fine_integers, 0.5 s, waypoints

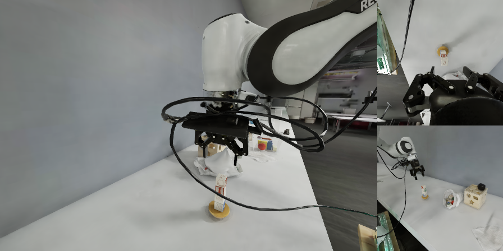R 443 194 211, 12 -25 -96, 94 35 3, 87. Camera 222 522 391, 73 -65 -19, -66 -75 2
44317,19446,21111,16532,23700,-1972,8700

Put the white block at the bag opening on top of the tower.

43995,19896,21403,16864,23847,-2136,8700
